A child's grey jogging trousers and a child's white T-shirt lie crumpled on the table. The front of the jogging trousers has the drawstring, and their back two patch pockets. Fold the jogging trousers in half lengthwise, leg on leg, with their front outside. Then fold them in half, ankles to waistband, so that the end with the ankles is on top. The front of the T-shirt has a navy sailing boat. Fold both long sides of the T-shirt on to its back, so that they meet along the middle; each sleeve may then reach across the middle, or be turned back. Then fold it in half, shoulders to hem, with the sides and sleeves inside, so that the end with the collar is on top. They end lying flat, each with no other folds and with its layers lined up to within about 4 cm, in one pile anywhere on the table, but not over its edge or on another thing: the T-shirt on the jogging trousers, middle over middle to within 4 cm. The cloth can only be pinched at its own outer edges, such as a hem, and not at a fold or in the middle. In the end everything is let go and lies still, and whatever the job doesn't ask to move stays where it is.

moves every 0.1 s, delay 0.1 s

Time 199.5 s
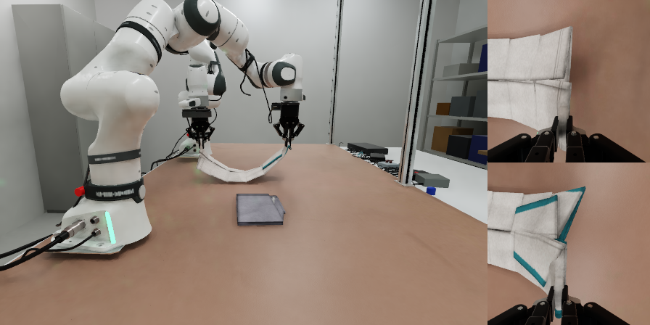C513 R545541538499600502599501514012e457446461 L453548562504600500400504499012e436417659

R482449434497515499490 L521461479498515488490
R481460416498519499490 L523475473497520484490
R479465405498521499490 L523482469497523482490
R475469402499522499490 L523486466497524482490
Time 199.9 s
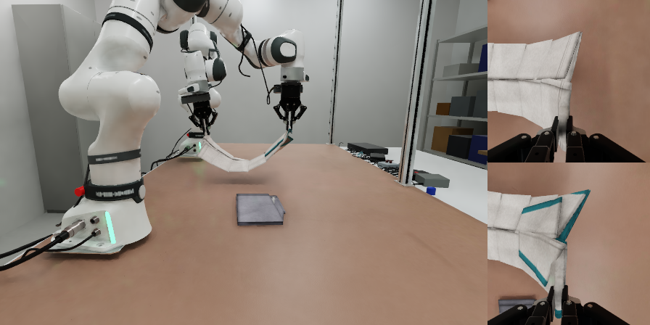C513 R545527519499600499600501497012e451433449 L460537559520598496403520514012e435416667

R471471405500522499490 L523487462496524483490
R466477409501523499490 L528491457496525487490
R462482413501523498490 L532496453496526490490
R459488415502524498490 L538501449497528493490
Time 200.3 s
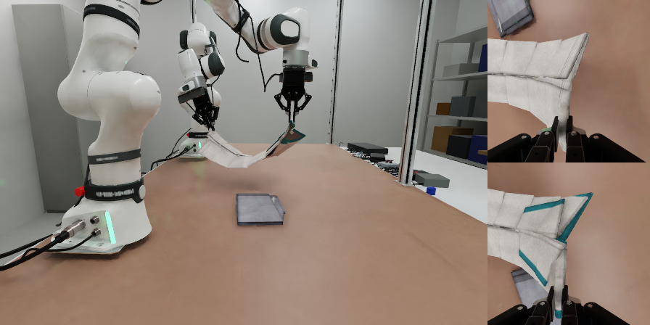C513 R540518491498600497596501471012e443423430 L467532552534593486414536535012e435416666

R458491416502524498490 L542506446497528495490
R457492414503525497490 L545509442497529496490
R457491411502525497490 L547510439497530496490
R457490412502525496490 L547511438497529496490
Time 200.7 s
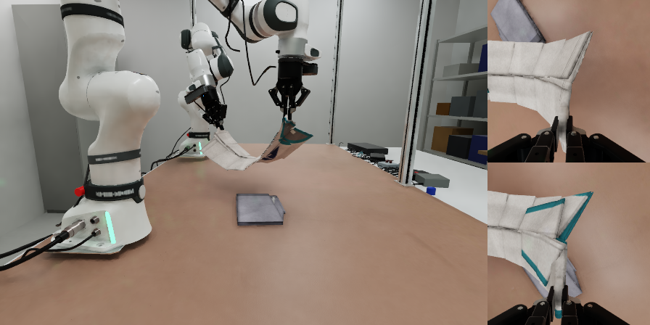C513 R532515465497600497584501446012e434419408 L479531541532591473429542556012e438417660

R457489414502525496490 L545511439497528496490
R456489420501525495490 L545514435497528497490
R456489424501525495490 L546516431497528498490
R454489429500526495490 L550520424498529499490
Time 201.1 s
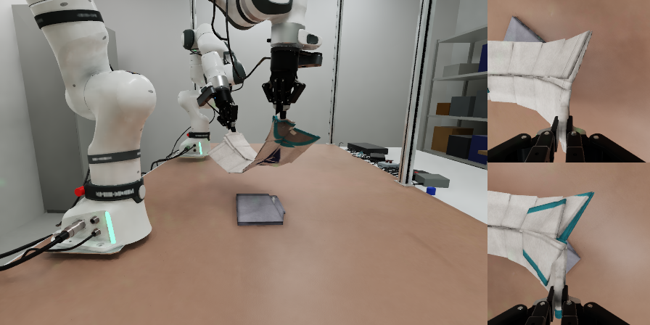C513 R522512438496600500566503425012e419421389 L492532528527589463449546573012e444421649

R454490432499526495490 L552525418498529500490
R453490432498528495490 L556529410498530501490
R452490432497529494490 L559532405498531502490
R457496439497526494490 L555542410498527503490
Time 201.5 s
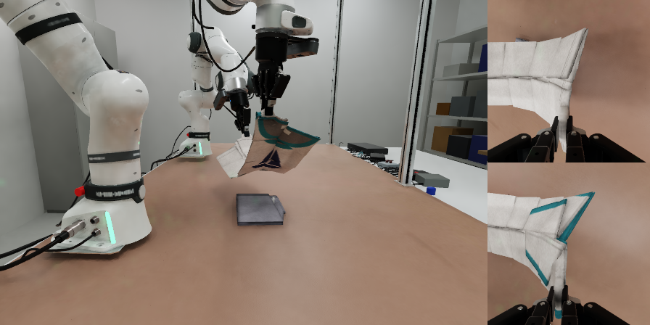C513 R510509417494600502541504409012e401427381 L507536510517589458476545586012e456430635

R462502446497523494490 L551550415497524504490
R471515462496517494490 L538565429496517505490
R478526475496513495490 L528577440496513506490
R485536490495508495490 L518582455496508506490
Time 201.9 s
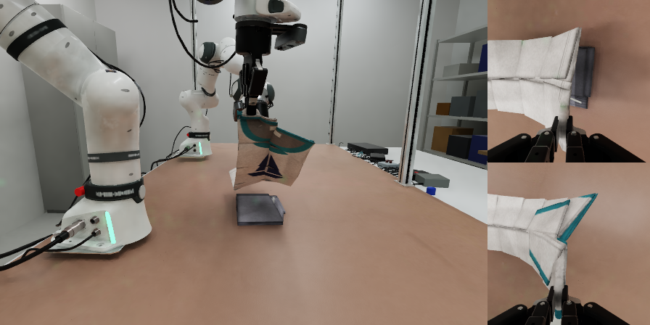C513 R501510403496600504521504402012e388432380 L519551493508590456495544590012e471448622

R492543499495505495490 L513581465497505505490
R496545509496502495490 L511568475496502504490
R498545515496501495490 L510556480496500503490
R500539516496500495490 L508540483495500502490
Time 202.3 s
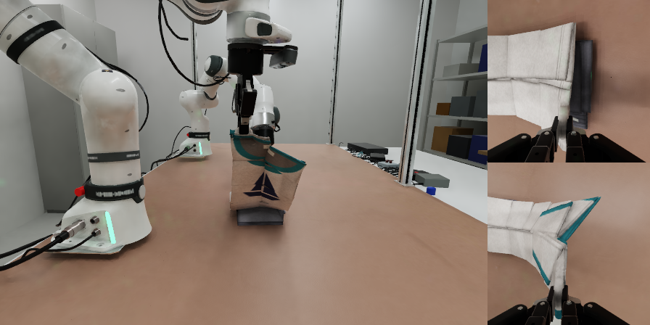C513 R498522405497600504517504402012e385433381 L520572488503590457497543590012e477463615

R501534515496500496490 L507529486496500501490
R502523510495500496490 L507518487496500501490
R503515506495500497490 L507513489496499501490
R504508503495499497490 L507510490496499501490
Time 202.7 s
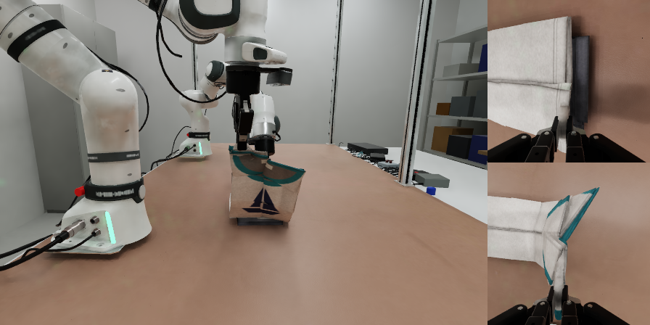C513 R498530409497600504516504401012e386432382 L520577487502590456498544590012e478468613

R504505502495499496490 L507510491496499501490
R504504502495499496490 L507510491496499501490
R504503501495499496490 L506511491496499501490
R503503501496499496490 L505511492497500501490
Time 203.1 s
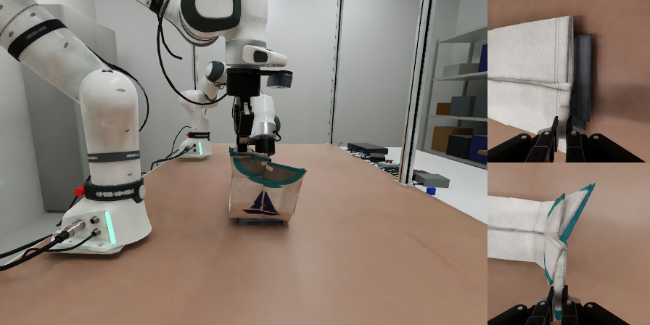C513 R498530409497600503516504401012e387431382 L521577486503589455497545589012e478470613

R503503501496499496490 L504509494
R502503501496499497490 L502505496
R500503501497499498490 L501500498
L500498500
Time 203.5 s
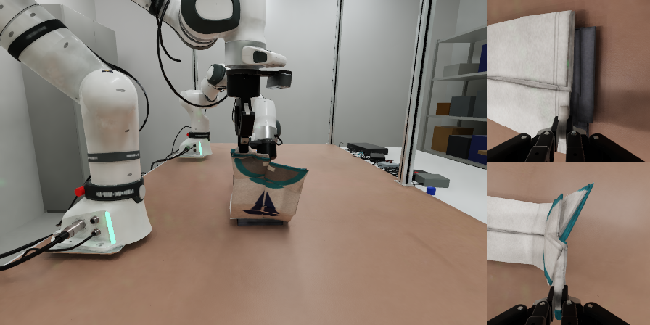C513 R499531409499600500517500401012e387431382 L523580484502588453497547588012e479473612

L498498502
L497498502
L497499502
L497499503
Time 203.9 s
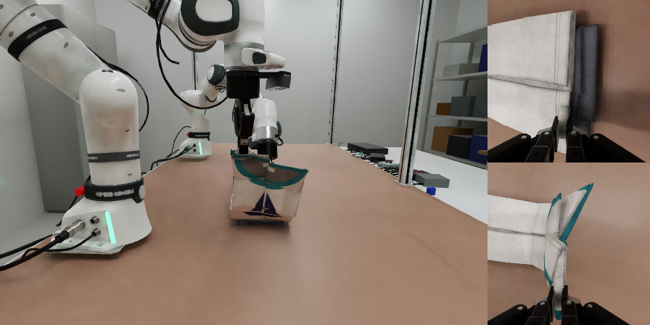C513 R499531409500600499518499402012e387431383 L523580484502588453497547588012e480473612

L498499503
L498499503
L498499503
L498499503
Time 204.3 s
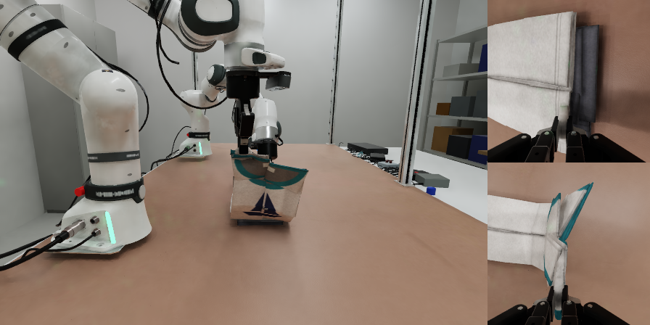C513 R499531409500600499518499402012e387431383 L523580484502588453497547588012e480473612

L498499503
L498499503
L498499503
L498499502
L499499502
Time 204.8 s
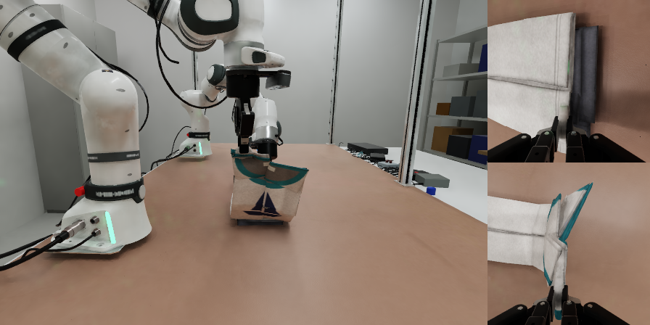C513 R499531410501600499518499402012e386432382 L522580484501588453497547588012e480473612

L499500502
hold
hold
hold
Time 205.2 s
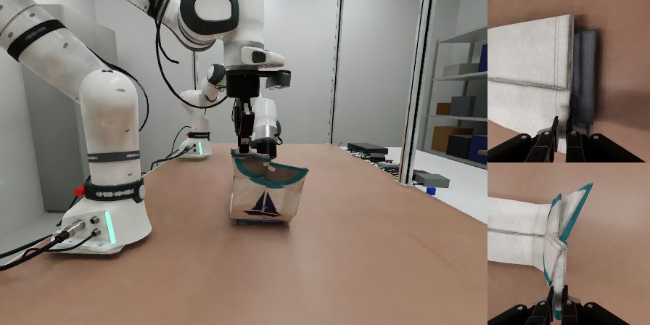C513 R499531409500600499517499402012e386432382 L522580484501588453497547588012e480473612

hold
L502500500
hold
hold
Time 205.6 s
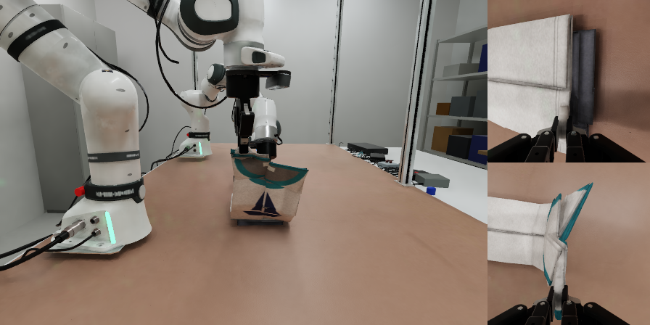C513 R499531409500600499517499402012e386432382 L522580485501589454497546589012e480472612

hold
hold
hold
hold
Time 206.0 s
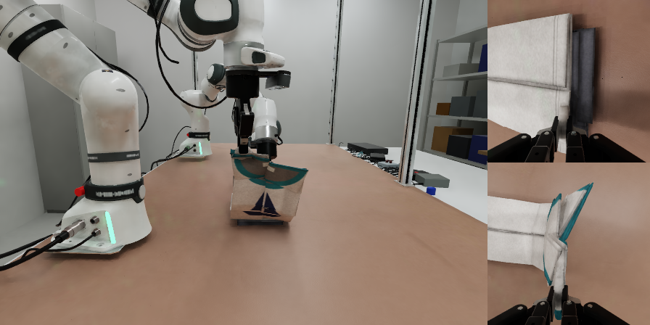C513 R499531409500600499517499402012e386432382 L522580485501589454497546589012e480472612

hold
hold
L500500499500499500518
L500500499500499500518
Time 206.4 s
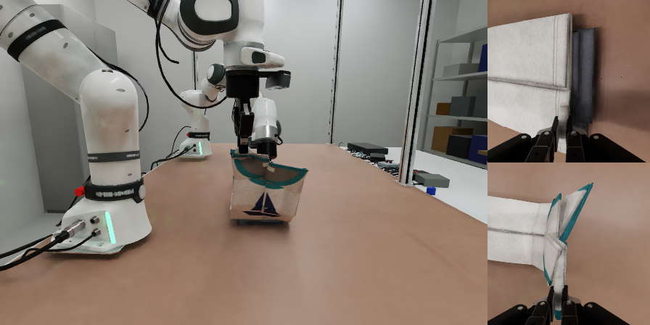C513 R499531409500600499517499402012e386432382 L522580485501589454497546589012e480472612

L500500499500499500518
L500500499500499500510
hold
hold
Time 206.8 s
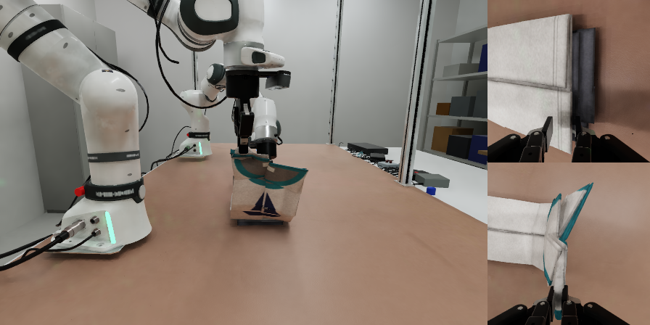C513 R499531409500600499517499402012e386432382 L522580485502589454497546589030e479472612

hold
hold
hold
hold
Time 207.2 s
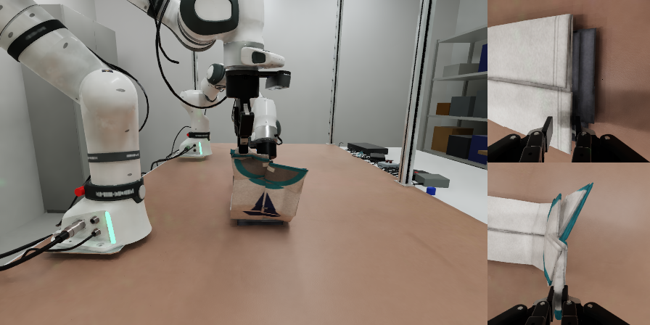C513 R499531409500600499517499402012e386432382 L522580485502589454496546589030e479472612

hold
R500499503500501500490 L501496501499500500470
R500499507 L501492504499500500470
R500499526500507500490 L501476515500500500504
R499499544500512500490 L501461527500501500517
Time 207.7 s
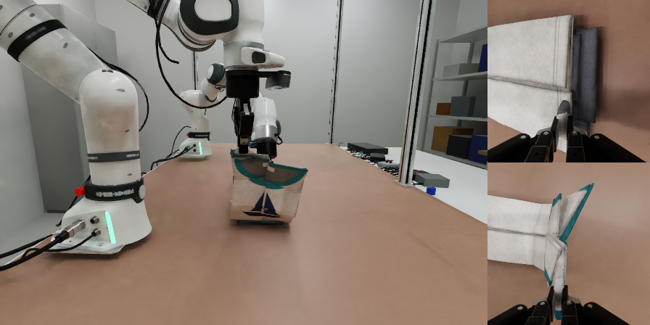C513 R499531410500600499517499401012e387431383 L523578484502588453496547588011e479470614

R499498563496514500490 L506451551501501501518
R500499573493514501490 L509446572501501501509
R501504577486512502490 L513451590
R503508579480510504490 L515458601501503501500
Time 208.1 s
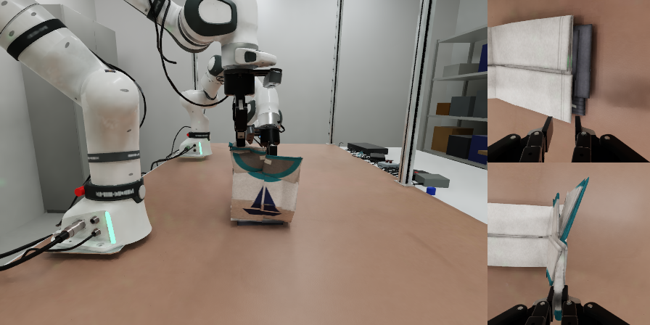C513 R497529427502600493504493400012e391428386 L528564497503588452494548588029e481457623

R505516580475508507490 L513466603502503500500
R506523582473508509490 L512471599503504500500
R506534583472508511490 L512473596508504500510
R506543583473508512490 L513474594512504500510
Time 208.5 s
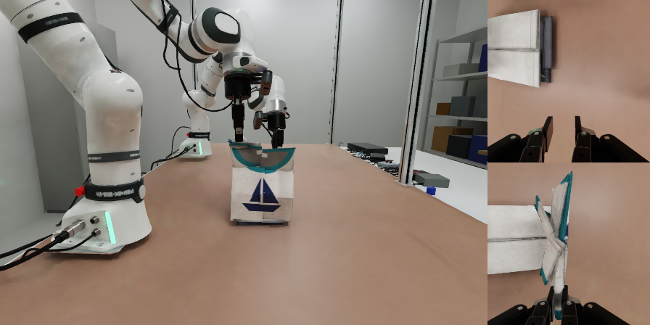C513 R496530446501595468498468405012e408421401 L537554526503589455494545589030e481440641

R505553579473508513490 L514473594518504501509
R505559574472508512490 L516471594522504501500
R506564564473507511490 L518471594524504501500
R506568558475506510490 L522472595526504499500
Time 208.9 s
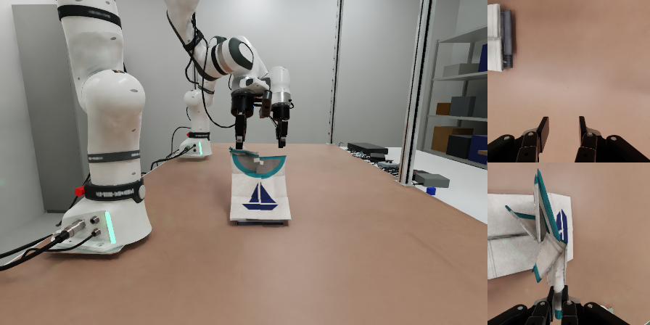C513 R496542465490583445495444417012e435421426 L543547554500596473492527596039e474431652

R504569549481506508490 L522477587524504499500
R503569543486506506490 L522480578522504499500
R501554531491505504490 L516486554516504499500
R500538521495503503490 L512491534511504499500
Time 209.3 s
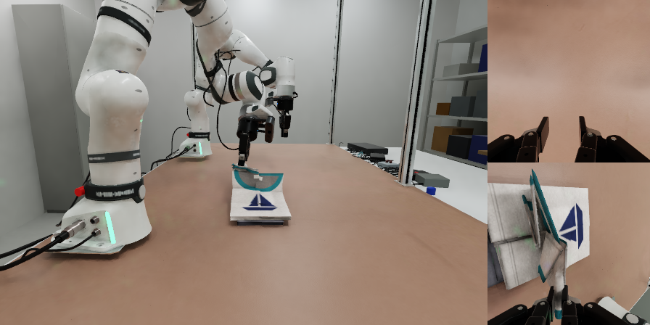C513 R497559477483572433495432427012e454432444 L549541578500600494493506600039e468426656

R499523513497502502490 L508495516507504499500
R498513508 L506498508505504500500
R496510506498501501519 L505498504504504500500
R495511505498501501519 L506498503503504499500
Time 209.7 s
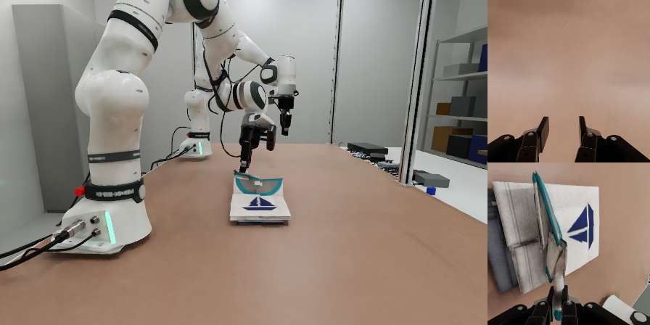C513 R498562479482572433495431428012e458436449 L549540582500600497493502600039e467425657

R495512504498501501519 L507497502503504499500
R495513504498501501510 L507497502503504499500
R496511503 L506498501502503500500
R498508502 L504499499
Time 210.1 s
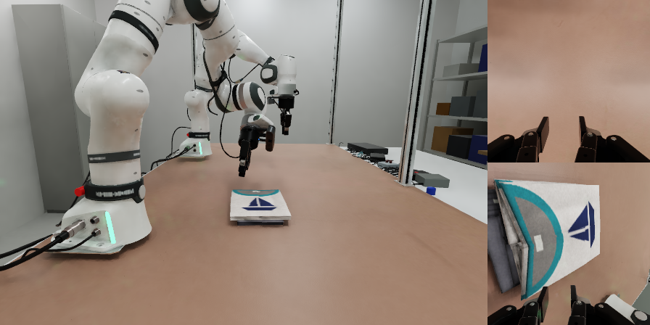C513 R497564480482570431495430429030e459437450 L550539583501600500495500600039e467425657

R500504501 L502502498
L501504498
R500497500 L501504498
R499497500 L501503499
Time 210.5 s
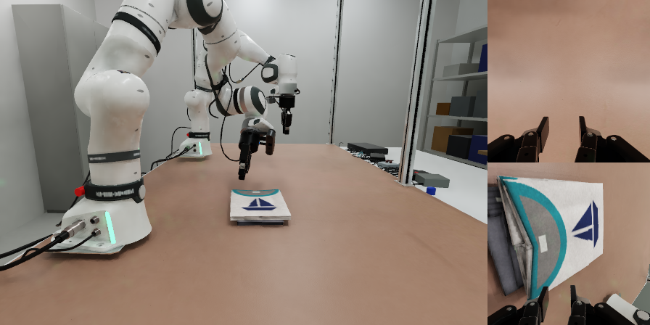C513 R497565480481570431495429430030e460439452 L551539583500600500496500600039e468425657

R498497500
R498495501
R498493502
R501477508502500500500
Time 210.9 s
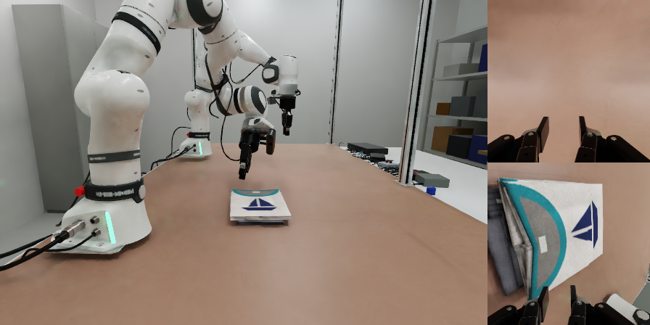C513 R497565480481570431495429430030e460439451 L551540582500600500496500600039e469426656

R503462514504500500500
R505450506512500497510
R505443496520500496510
R505440474530499494510
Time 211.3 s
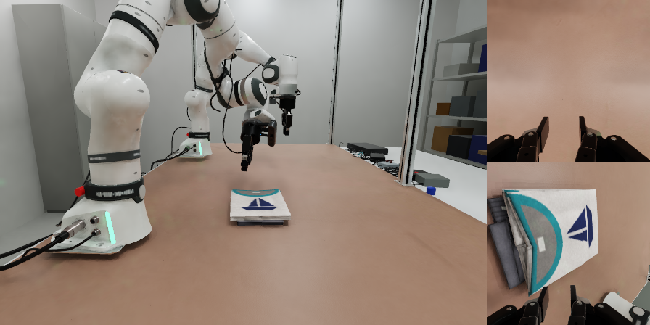C513 R500554485483574435493433426039e454433445 L551540582500600500496500600039e469426656

R504440456537499491500
R502443443541499490500
R498445438541499488500
R495452442539499488500
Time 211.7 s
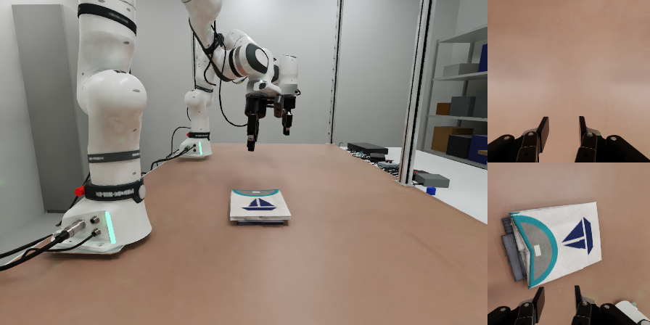C513 R506536474489593466488465407040e435421424 L551540582500600500496500600039e469426656

R493458450536498488500
R492473466527498491500
R493485480518498493500
R494496493510498496500
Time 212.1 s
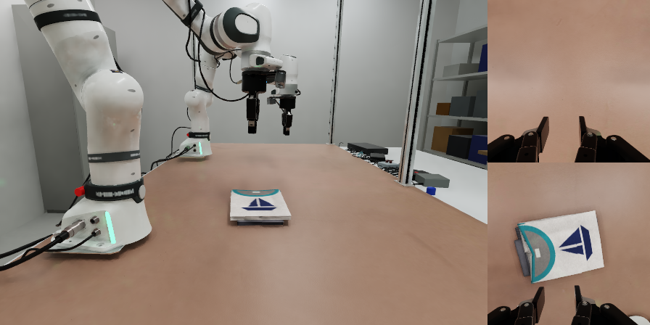C513 R505524461498600495486495401040e413418403 L551540582500600500496500600039e469426656

R497502500505498498500
R499504502503498499500
R501504502503498499500
R501503502503498499500
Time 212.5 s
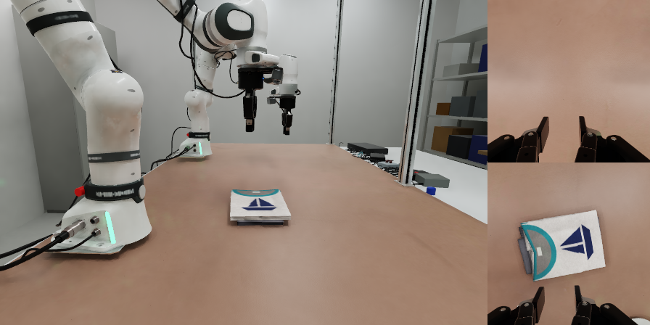C513 R504524460499600497486497401040e409419399 L551540582500600500496500600039e469426656

R501503502503498499500
R501503500
hold
hold
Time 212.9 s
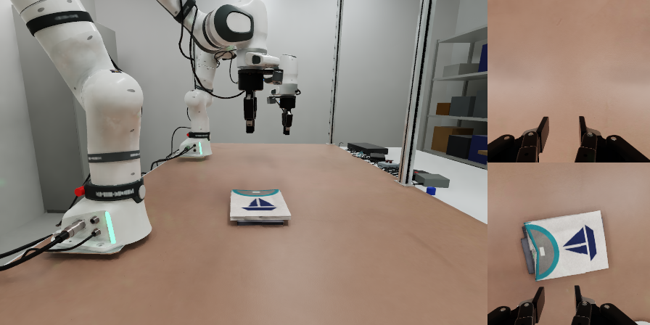C513 R504525461499600500487500401040e409419400 L551539582500600500496500600039e469426656

hold
R499498501
R499498501
R499498501
R499498500
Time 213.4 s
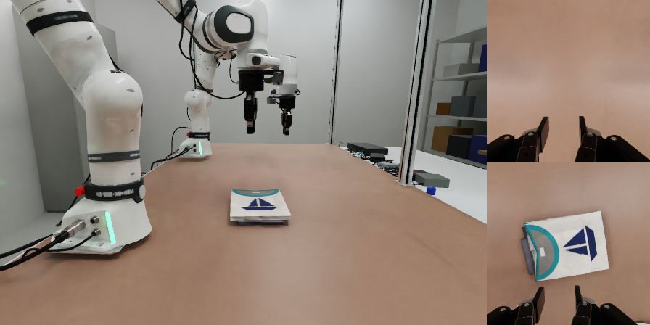C513 R504525461500600500488500401040e408419400 L551540583500600500496500600039e468426657

R499498500
hold
hold
hold
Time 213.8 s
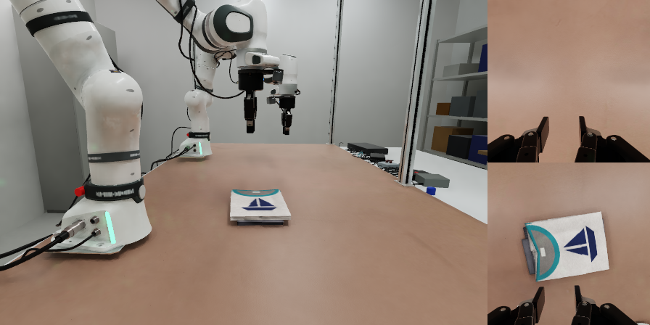C513 R505525461500600500488500401040e408420400 L551540583500600500496500600039e468426657

hold
hold
hold
hold
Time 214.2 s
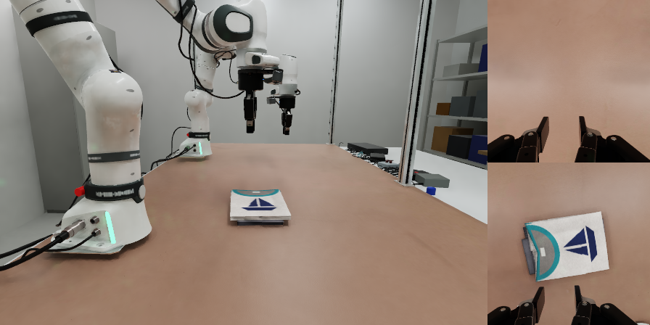C513 R504525461500600500488500401040e408420400 L551540583500600500496500600039e468426657

hold
hold
hold
hold
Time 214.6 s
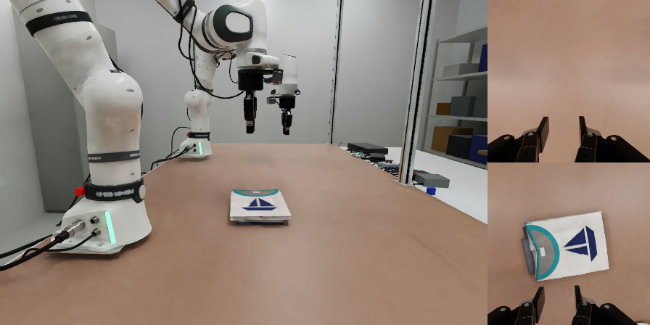C513 R504525461500600500488500401040e408420400 L551540583500600500496500600039e468426657

hold
hold
hold
hold
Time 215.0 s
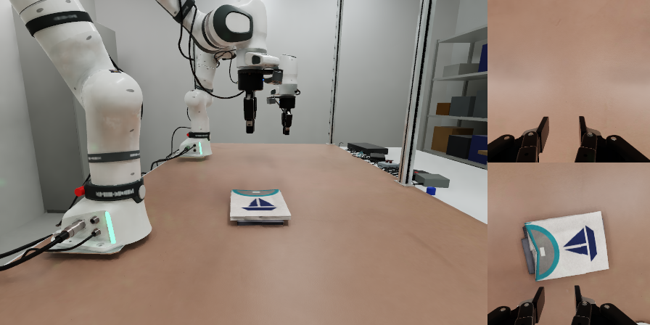C513 R504525461500600500488500401040e408420400 L551540583500600500496500600039e468426657

done
